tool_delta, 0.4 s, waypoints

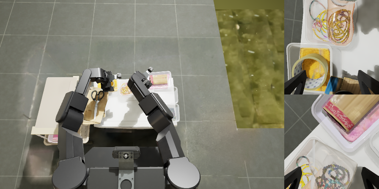R 18 1209 582, 13 96 26, 74 8 -66, 87. L -178 1169 549, 32 94 8, 16 3 -99, 76. Camera 1311, 1 92 38, 100 -1 0

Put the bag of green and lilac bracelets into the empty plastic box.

R493499502500498500501 L501500499500500500501
